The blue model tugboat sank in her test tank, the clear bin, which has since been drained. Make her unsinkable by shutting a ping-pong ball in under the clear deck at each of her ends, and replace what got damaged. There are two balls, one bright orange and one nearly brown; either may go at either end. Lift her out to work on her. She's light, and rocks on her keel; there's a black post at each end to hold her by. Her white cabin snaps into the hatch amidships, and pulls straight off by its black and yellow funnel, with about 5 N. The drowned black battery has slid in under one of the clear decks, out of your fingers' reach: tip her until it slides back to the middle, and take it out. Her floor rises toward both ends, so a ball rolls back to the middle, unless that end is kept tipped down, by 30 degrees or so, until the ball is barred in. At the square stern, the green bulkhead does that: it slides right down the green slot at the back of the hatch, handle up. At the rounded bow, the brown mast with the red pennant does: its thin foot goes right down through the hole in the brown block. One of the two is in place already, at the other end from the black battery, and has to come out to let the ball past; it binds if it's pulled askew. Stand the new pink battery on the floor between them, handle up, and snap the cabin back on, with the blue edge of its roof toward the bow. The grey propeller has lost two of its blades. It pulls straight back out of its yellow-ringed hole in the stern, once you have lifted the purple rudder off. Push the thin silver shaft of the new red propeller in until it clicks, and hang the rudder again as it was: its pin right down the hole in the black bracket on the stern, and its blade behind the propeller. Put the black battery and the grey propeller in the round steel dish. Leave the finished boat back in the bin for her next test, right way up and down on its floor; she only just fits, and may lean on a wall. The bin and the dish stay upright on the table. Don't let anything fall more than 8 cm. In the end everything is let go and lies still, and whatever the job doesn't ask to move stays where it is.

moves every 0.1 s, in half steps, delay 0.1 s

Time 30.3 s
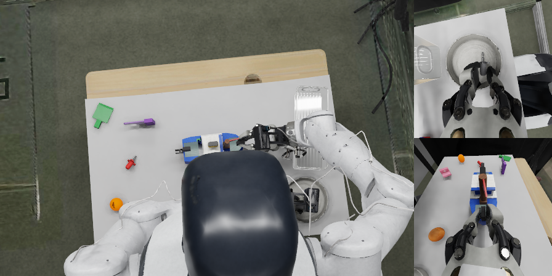C581 R525884304407536491490500600010e611809257 L574898257567574494492499400013e463817242

L502514500
L502512500
L502512498
L502512498
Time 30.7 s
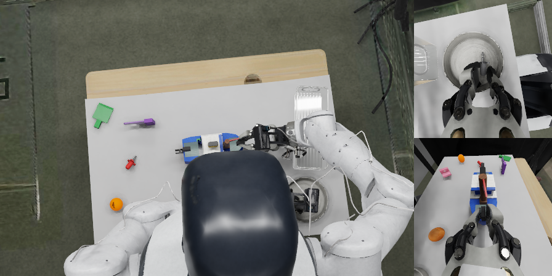C581 R525884304407536491490500600010e611809257 L574901258567574495493499400013e465817242

L500508500
hold
hold
hold
